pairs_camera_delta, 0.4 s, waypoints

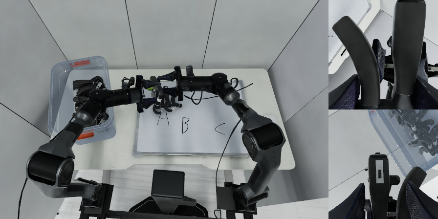R -10 -101 805, -96 -3 29, 13 84 53, 47. L -30 -69 776, 89 -19 42, 3 -89 -46, 56. Camera 961, -1 -47 -88

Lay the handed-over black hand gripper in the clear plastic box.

R: position x=+29 y=+12 z=+38 rotation rx=+7.1 ry=+14.7 rz=-8.7 grip=+1 | L: position x=-120 y=-21 z=+17 rotation rx=-8.3 ry=-25.8 rz=-2.1 grip=-41
